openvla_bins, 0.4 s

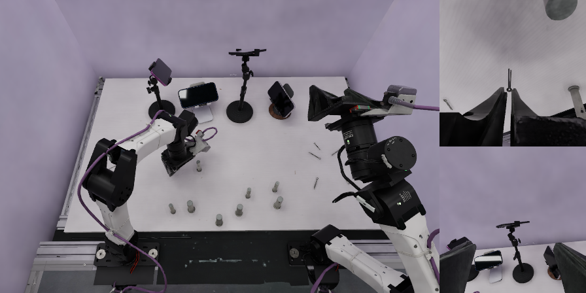R 246 -119 617, -11 -96 26, 93 -1 36, 87. L -167 89 1006, -2 53 85, 61 68 -41, 5. Camera 960, 0 -52 -85

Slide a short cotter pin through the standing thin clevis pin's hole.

128 128 128 128 128 128 255 148 132 126 129 117 108 0
